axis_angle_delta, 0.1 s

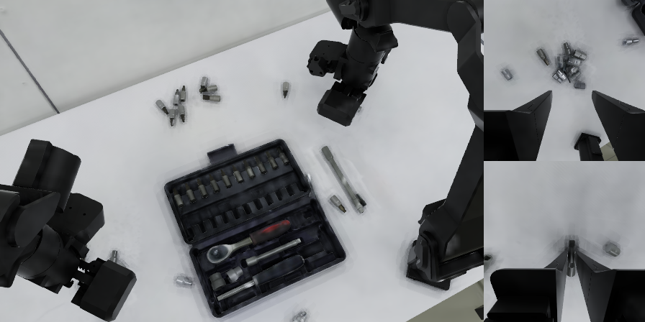R 320 -350 14, -3 0 -100, 56 -83 -1, 8. L 190 182 101, -1 1 -100, -76 -65 0, 50. Camera -5 26 703, 39 -18 -90, -43 -90 0

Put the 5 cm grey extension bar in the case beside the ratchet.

right position: 0.0 0.0 1.0; rotation: -0.11 -0.98 -0.13 0.1; gripper: 0.0
left position: 0.0 0.0 0.0; rotation: 0.37 0.18 -0.91 0.1; gripper: 4.9
